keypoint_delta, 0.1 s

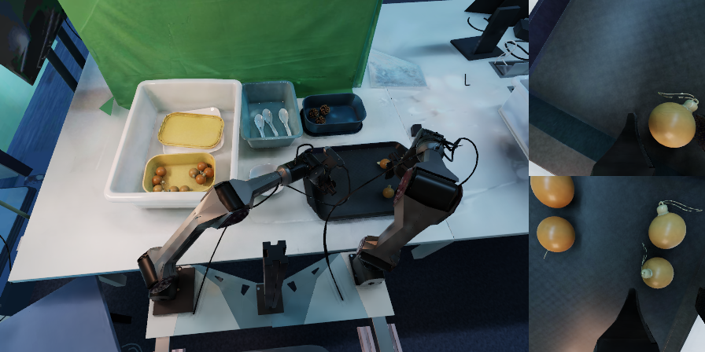R 426 811 448, -1 100 -2, 27 -1 -96, 53. L 206 861 481, 38 89 24, 55 -1 -84, 51. Camera 893, 0 86 51, 100 1 0

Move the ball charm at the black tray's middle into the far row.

L465441492502501506486502505
